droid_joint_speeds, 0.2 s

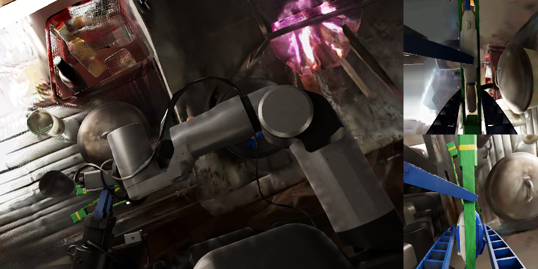R joints -97 -17 82 -87 96 -66 102, 298 150 127, 4 24 -97, 99 -16 0, 46. L joints 32 21 1 -103 -35 -43 133, 308 212 120, 88 -48 1, 0 -1 -100, 28. Camera 183 9 1001, 19 -7 -98, -32 -95 0

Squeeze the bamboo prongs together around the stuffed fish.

[0.00, 0.00, 0.01, 0.00, -0.01, 0.01, 0.00, 0.99, 0.00, 0.00, 0.00, 0.00, 0.00, 0.00, 0.00, 1.00]
